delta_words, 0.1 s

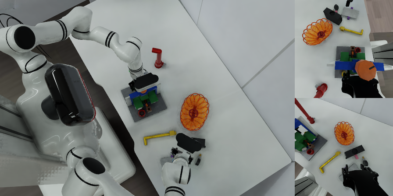R 139 1249 101, 15 95 27, 88 0 -48, 54. L -43 1264 399, 6 99 -14, -91 0 -41, 36. Camera 1347, -1 96 27, 100 1 0

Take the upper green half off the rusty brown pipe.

R right 7 down 1 away 31 cw 8 tipright 2 open 1 L left 9 up 7 away 21 tipaway 0 close 36
